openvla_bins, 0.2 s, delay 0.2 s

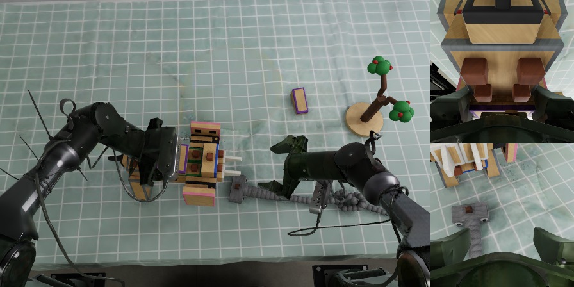R 127 56 826, -59 8 81, 36 -86 35, 85. L -92 42 785, 52 36 78, 8 -92 37, 63. Camera 856, 0 -38 -93

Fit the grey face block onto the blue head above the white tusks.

124 130 127 128 127 125 218 124 133 134 125 123 132 57
